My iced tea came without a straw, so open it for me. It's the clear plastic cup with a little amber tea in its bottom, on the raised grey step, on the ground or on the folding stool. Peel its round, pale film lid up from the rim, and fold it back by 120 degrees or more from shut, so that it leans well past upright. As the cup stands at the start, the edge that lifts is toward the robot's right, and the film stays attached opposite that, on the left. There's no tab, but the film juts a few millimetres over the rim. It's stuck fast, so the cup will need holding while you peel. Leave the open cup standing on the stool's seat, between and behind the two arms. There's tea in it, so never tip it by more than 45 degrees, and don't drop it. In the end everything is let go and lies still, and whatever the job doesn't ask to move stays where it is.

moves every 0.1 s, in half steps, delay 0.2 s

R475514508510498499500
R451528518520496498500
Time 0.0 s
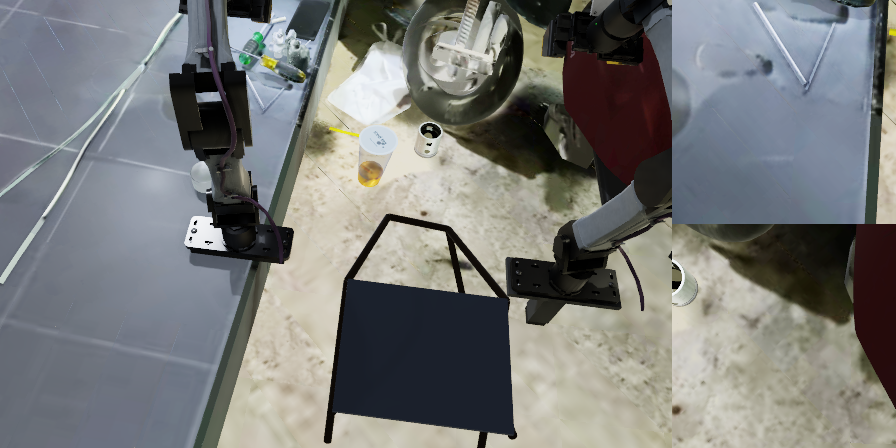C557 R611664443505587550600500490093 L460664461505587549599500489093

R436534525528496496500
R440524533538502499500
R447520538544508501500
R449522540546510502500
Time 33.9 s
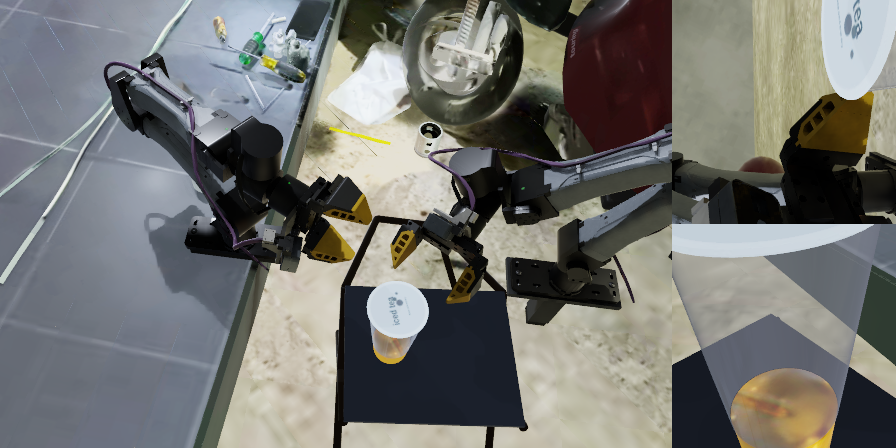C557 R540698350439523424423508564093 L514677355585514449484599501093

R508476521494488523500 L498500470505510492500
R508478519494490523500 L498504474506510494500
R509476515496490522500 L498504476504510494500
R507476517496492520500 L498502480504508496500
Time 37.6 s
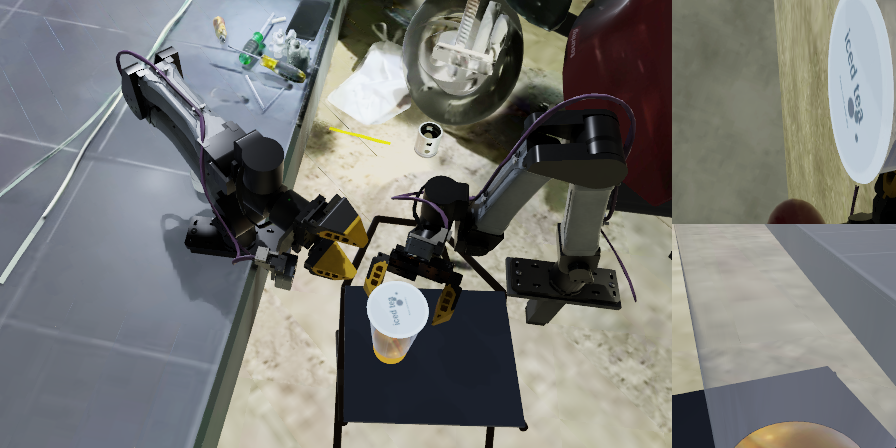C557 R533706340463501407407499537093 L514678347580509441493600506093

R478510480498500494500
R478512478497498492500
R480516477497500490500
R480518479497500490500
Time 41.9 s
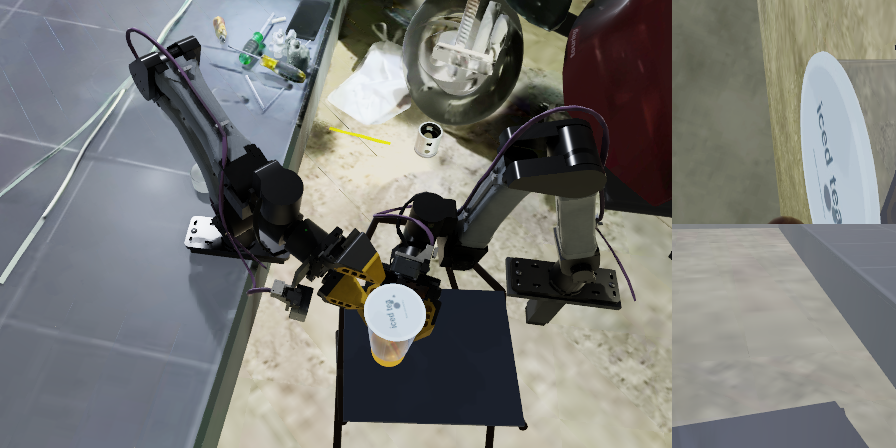C557 R528706332468499405405498532066 L519683336578514440490599510093

R502510502500500494490 L504480502494498494500
R502510502502500494490 L504478504494498494500
R502510502 L504476504494498494500
R502510502500500494490 L504480502494498496500
R502510502500500494490 L504482502494498496500
R502510502500500494490 L504482502494498496500
R502510502502500494490 L502482500496500496500
R502510502502500494490 L502484500496500496500
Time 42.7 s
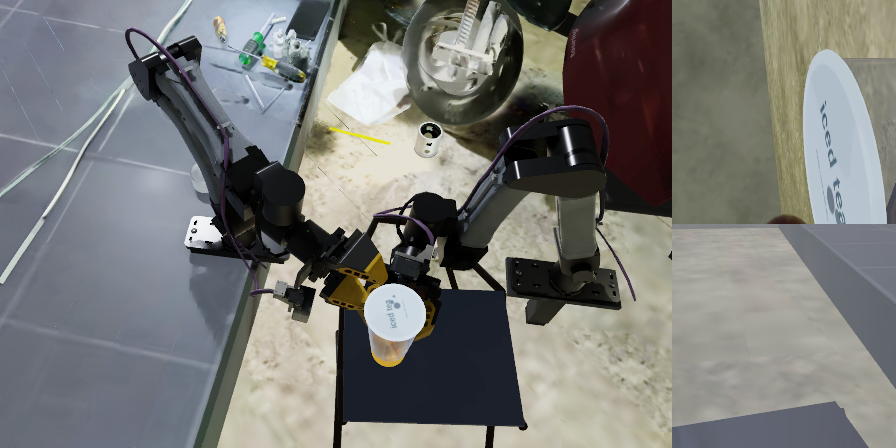C557 R528706332468499405405498532066 L520683336579513440491599510093

R502510502500500494490 L502484500
R502510502500500494490 L502486500
R500510502500500494490 L500486500
R502510502502500494490 L500488500
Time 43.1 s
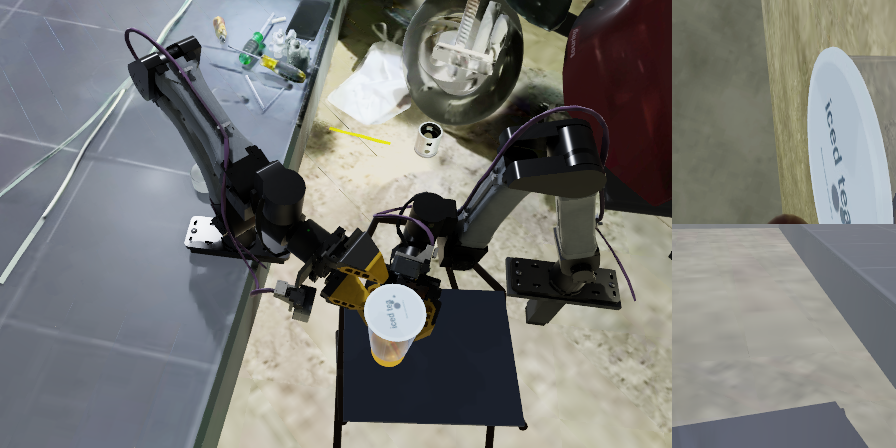C557 R528706332468499405405497532066 L520682336579513440491599509093

R500510502502500494490 L500488500
R500510502499500492490 L500488500
R500510502499502492490 L500490500
R500510502499502492490 L500492500
R500510504499502492490 L500494500
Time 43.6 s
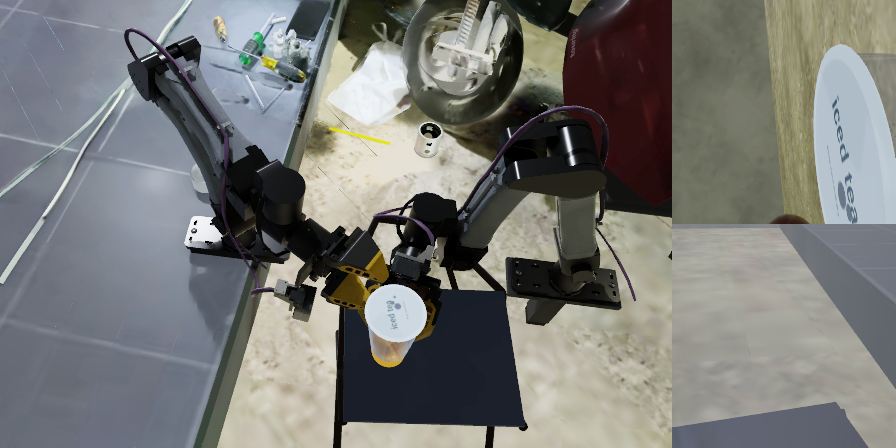C557 R528706332468499405405497532066 L520681336579512440491599508093

R500510504499502492490 L500496500
R500510504499502492490
R500510504499502492490
R500510504499502492490
R500516504499502492490 L500488500
R500520504499502492490 L498480500
R498520504499502492490 L498472502
R498520506501502490490 L498470502
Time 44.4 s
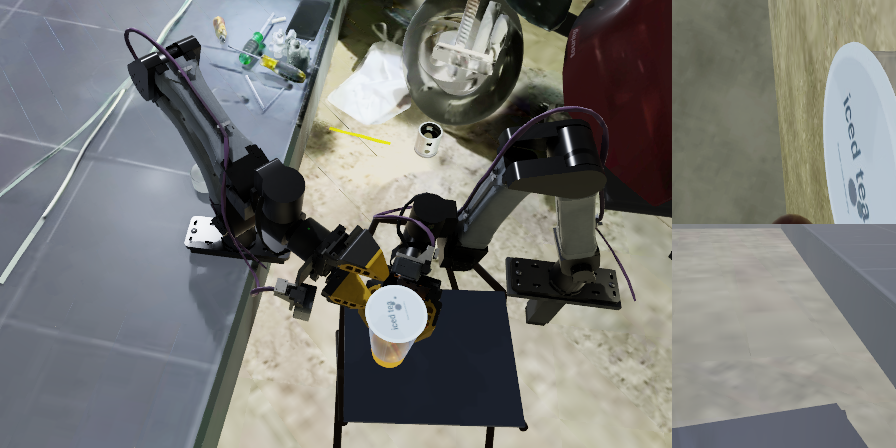C557 R528706332469499405405496531066 L520680336579511440492599508093

R497520508501504488490 L500470502
R497520508501504486490 L500472500
R496520506499504484490 L502474500
R498520506499504484490 L504470500
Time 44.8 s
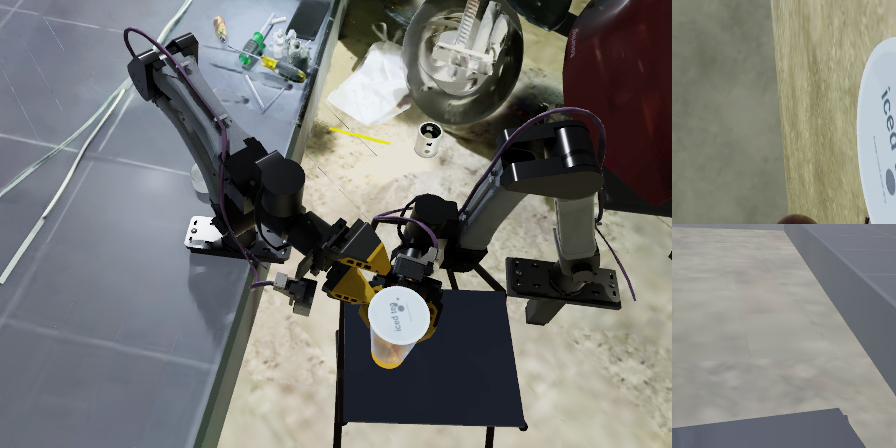C557 R528706331469498405405494531066 L520676336579511440492599508093

R498522506499502486490 L506470498
R499522508499504486490 L506472498
R499520508499504486490 L508480497
R498520506499502484490 L508480497
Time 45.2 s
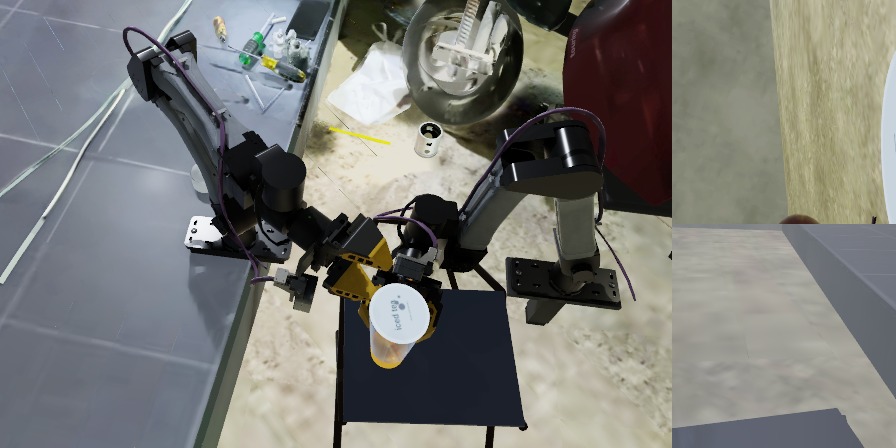C557 R528706331469498405405493531066 L521673336579511440492599508093

R498522506499502484490 L506484498
R498522506499504484490 L504490498
R499520508499504484490 L502496500
R499520508499504484490 L502496500
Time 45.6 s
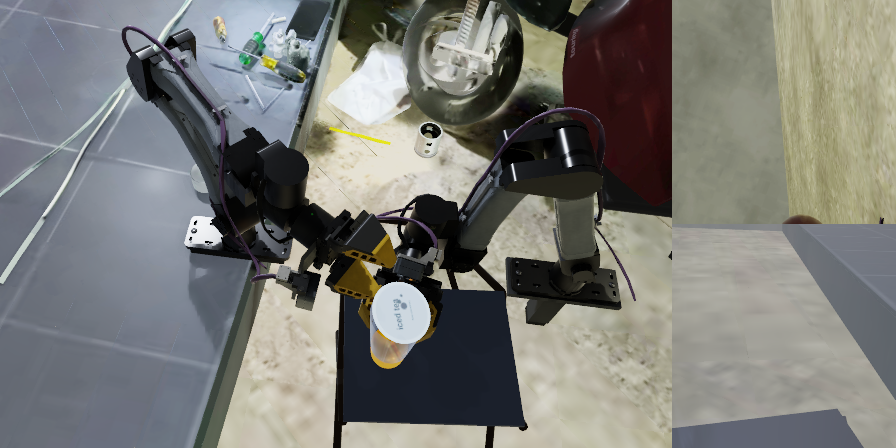C557 R528706331469498405405493531066 L521671335579511439492599507093

R499520508499504484490
R498522506499504484490 L502496500
R499520508499504484490
R499520508499504484490
R499520508499504484490
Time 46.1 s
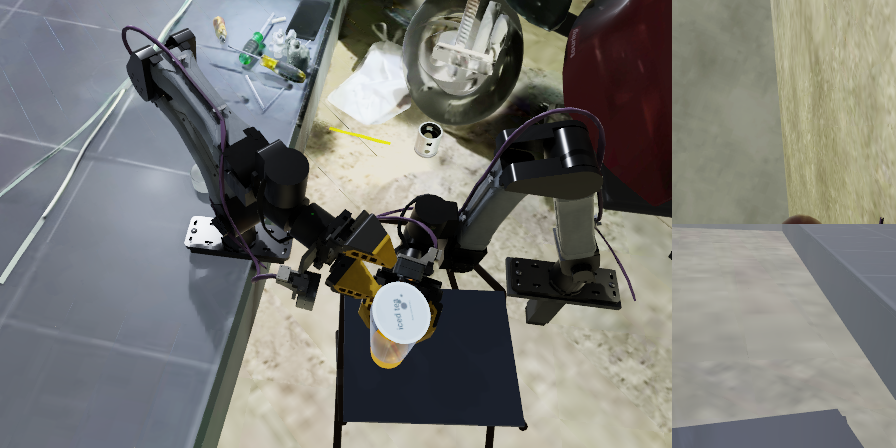C557 R528706331469498405405493531066 L521671335579511440492599508093

R498522506499502484490
R498522506499504484490
R498520506499504484490
R499520508499504484490
R497520508499504484490 L511484493
R499522508499504484490 L523470488
R499522508499504484490 L533466481502498504500
R497522508499504482490 L533480481504500506500
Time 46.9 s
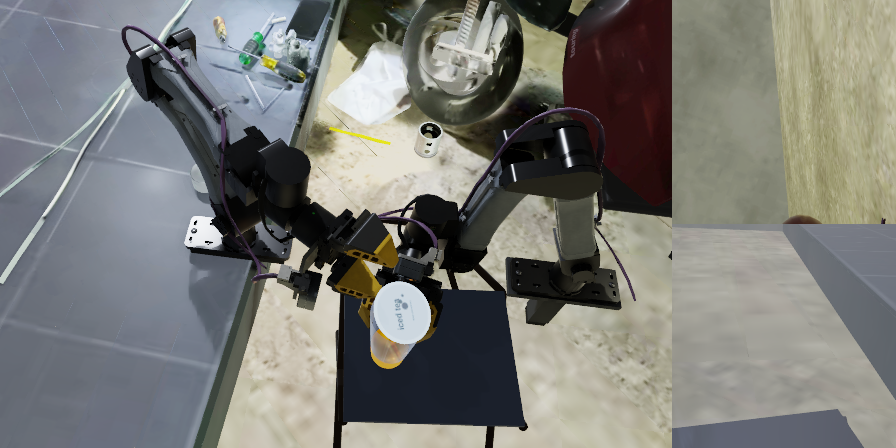C557 R528706331469498405405493531066 L522669335579511440492599507093

R497522508499504482490 L529496482507500509500
R496522506499504482490 L517512489509500509500
R496520506499504482490 L515520489509500511500
R496522506499504482490 L513524491509502511500
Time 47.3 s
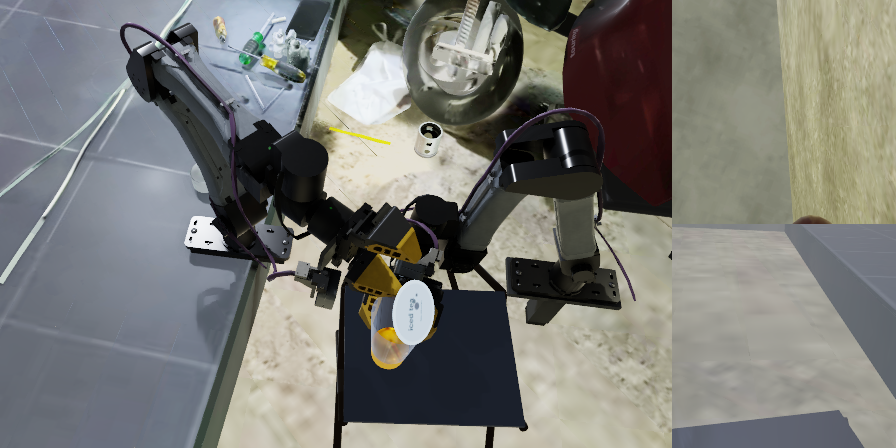C557 R529706331470498405405492530066 L528661332579510440492599506093

R497522508499504482490 L515524489509502511500
R497522508499504482490 L515528489509502511500
R497522508499504482490 L515530489511500511500
R497520508499504482490 L513530489511500513500
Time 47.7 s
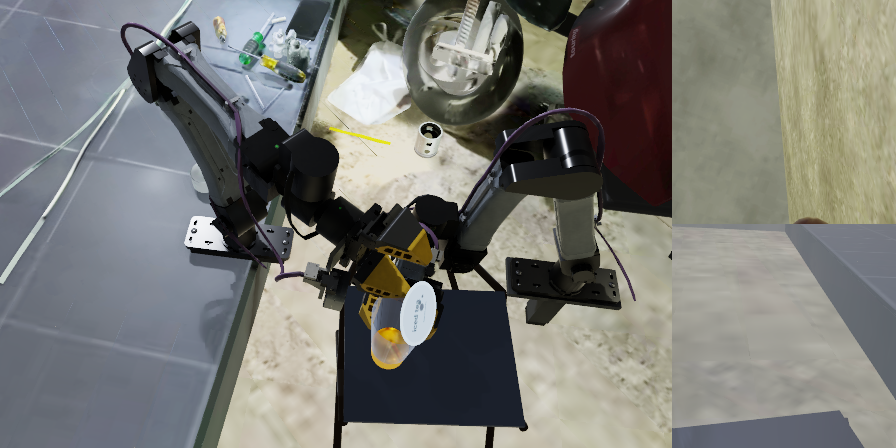C557 R529706331470498405405492530065 L530660330579512440491599508093

R497522508498504480490 L511534491511500513500
R497522508498504480490 L506536496509502511500
R497522508498504480490 L502538498509502511500
R497522508498504480490 L500538498509502509500
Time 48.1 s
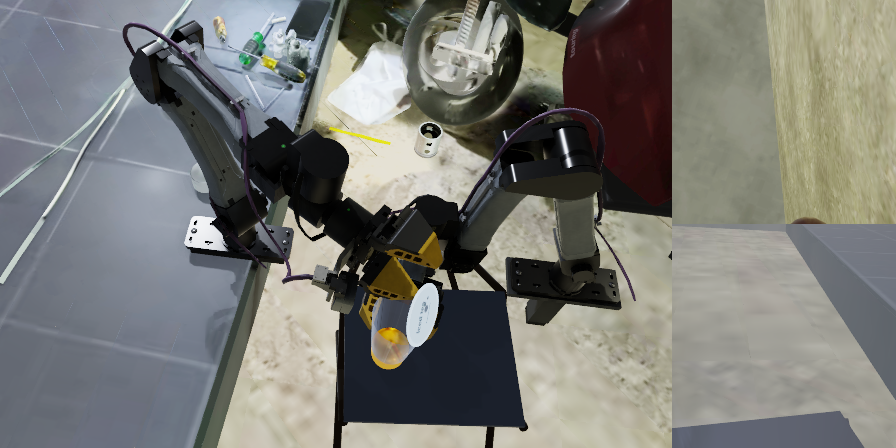C557 R529706331470498405405492530065 L533658329579514440489599509093

R497522508498504480490 L500538498509500509500
R497522508498504480490 L500538498509500509500
R497522508498504480490 L500538498509500509500
R497520508498504480490 L500536498509500509500
R497522508498504480490 L500536498509500509500
R497520508498504480490 L500536500509500509500
R497520508498504480490 L498532500507500509500
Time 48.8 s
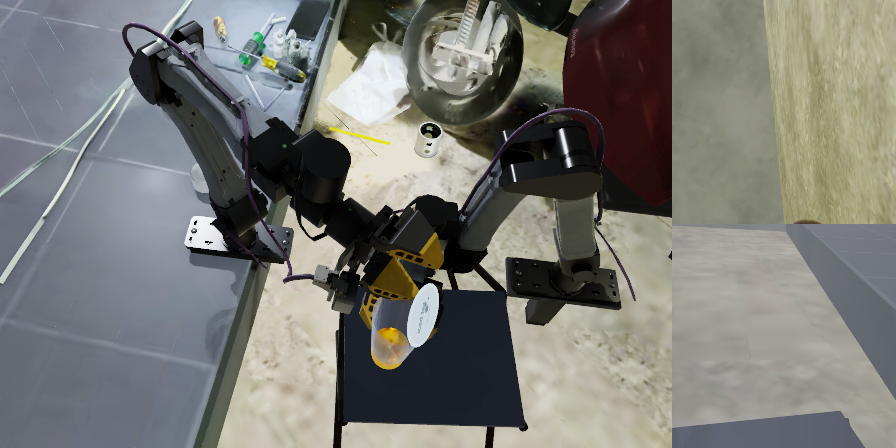C557 R529706331470498405405492530065 L533659329579514440489599509093

R497520508499504482490 L498530500507500508500
R497520508499504482490 L498524502505500508500
R497520508499504484490 L496520502504500506500
R498520506501504486490 L496514502
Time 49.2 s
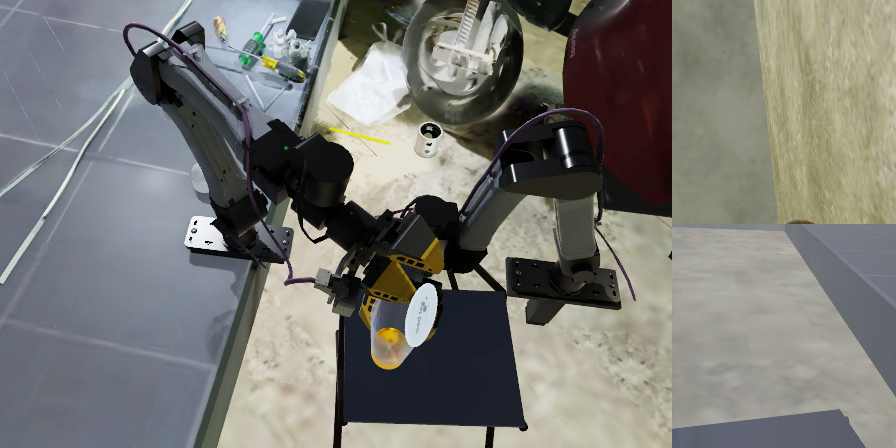C557 R528706331470498405405493530065 L533661328579517440487599511093

R498518506501502488490 L498510502
R500518506501502488490 L498506500
R500518506501502488490 L498504500
R500518506501502490490
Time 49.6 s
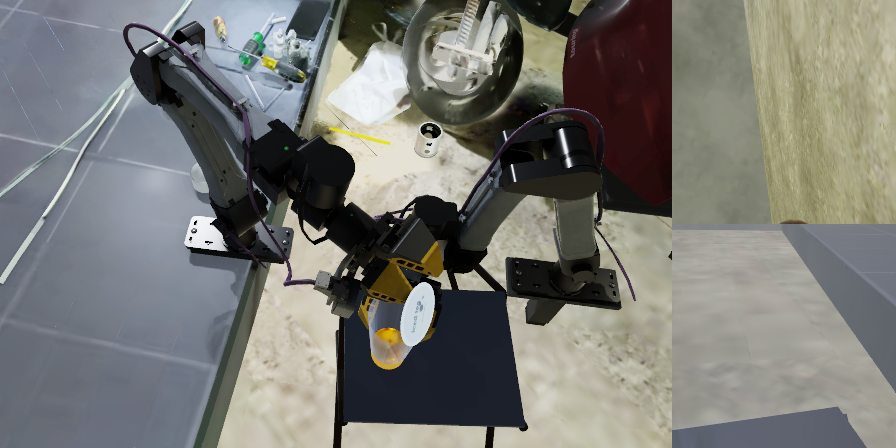C557 R528706331469498405405496531065 L533662329578519441485598513093

R502518506501502490490
R502518506501500490490
R502518506501500490490
R502518506501500490490
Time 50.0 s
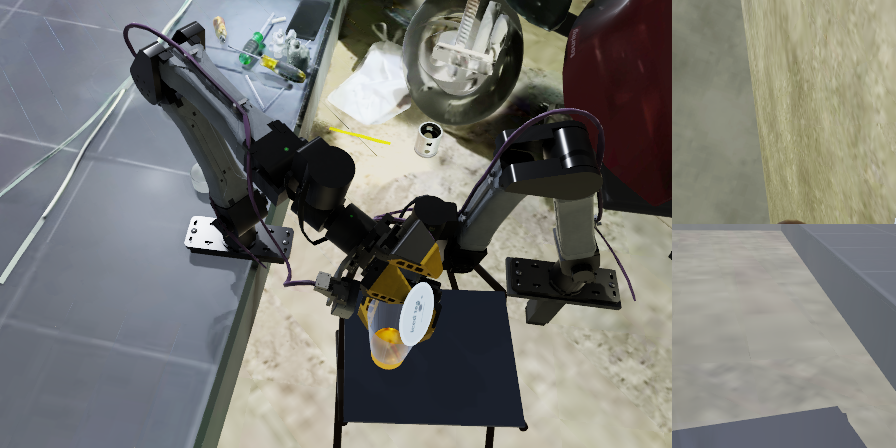C557 R528706331468498405405496532065 L533663329578520441485598513093

R502518506501500490490
R502518506501500492490 L513490493500500502500
R502518506501500492490 L527482486502500506500
R502518506501500492490 L542478475507500508500
R502518506501500490490 L550468470505502508500
R499520508501502486490 L555468466502502506500
R495520510498506480490 L559470461500504504500
R491520513498508476490 L561478459500504502500
